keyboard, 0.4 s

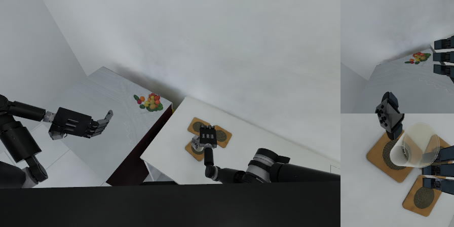R 201 954 435, -2 98 -20, -73 -16 -66, 81, tips -110 -53 139, -135 -144 139, -111 -165 138, -85 -182 130. L -437 609 423, -32 32 89, 95 9 31, 114, tips -112 41 144, -161 174 130, -136 197 129, -110 216 121. Base. Camera 1038, 0 81 59, 100 0 0

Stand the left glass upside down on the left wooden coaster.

R> a1 r15 s2 z33 thumb 0 11 5 index -25 -28 -8 middle -25 -30 -8 ring -23 -30 -7 L> a3 r6 w2 i1
